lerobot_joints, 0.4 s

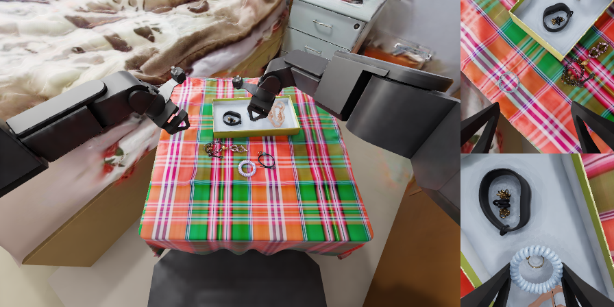R joints -63 4 79 -24 -47 45 46, 690 -61 37, 8 21 -97, 94 -35 0, 54. L joints 44 -41 -60 90 56 -4 -58, 594 175 123, 34 -32 -88, -70 -71 -1, 82. Torso joints 159. Base. Camera 217 25 569, 50 0 -86, 0 -100 0
{"right_j1.pos": -62.6, "right_j2.pos": 4.4, "right_j3.pos": 78.9, "right_j4.pos": -23.8, "right_j5.pos": -47.3, "right_j6.pos": 44.9, "right_j7.pos": 45.9, "right_grip.pos": 54, "left_j1.pos": 43.6, "left_j2.pos": -41.4, "left_j3.pos": -60.1, "left_j4.pos": 89.9, "left_j5.pos": 56.3, "left_j6.pos": -4.0, "left_j7.pos": -58.0, "left_grip.pos": 82, "t1.pos": 159.2, "forward.pos": 0.0, "left.pos": 0.0, "turn_left.pos": 0.0}

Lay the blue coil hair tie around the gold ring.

{"right_j1.pos": -62.5, "right_j2.pos": 2.9, "right_j3.pos": 79.8, "right_j4.pos": -20.1, "right_j5.pos": -45.9, "right_j6.pos": 46.1, "right_j7.pos": 42.8, "right_grip.pos": 49, "left_j1.pos": 43.6, "left_j2.pos": -41.4, "left_j3.pos": -60.1, "left_j4.pos": 89.9, "left_j5.pos": 56.3, "left_j6.pos": -4.0, "left_j7.pos": -58.0, "left_grip.pos": 82, "t1.pos": 159.2, "forward.pos": 0.0, "left.pos": 0.0, "turn_left.pos": 0.0}
